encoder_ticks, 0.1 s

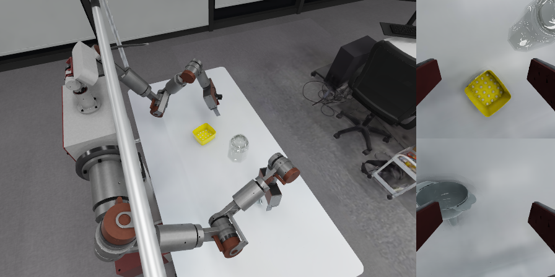R joints 150 -82 -108 -59 11 119 18, 571 -345 126, -2 -16 -99, -18 -97 17, 84. L joints -122 -98 126 -110 -12 118 -24, 545 197 236, 32 -20 -92, -35 -93 8, 84. Camera 171 -626 1180, 21 55 -81, 93 -36 0
3759,1116,824,1379,2174,3403,2252,84,660,930,3476,797,1916,3385,1769,84

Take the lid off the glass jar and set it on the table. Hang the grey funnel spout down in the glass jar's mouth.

3816,1073,824,1524,2137,3344,2316,84,648,922,3553,836,1918,3287,1759,84
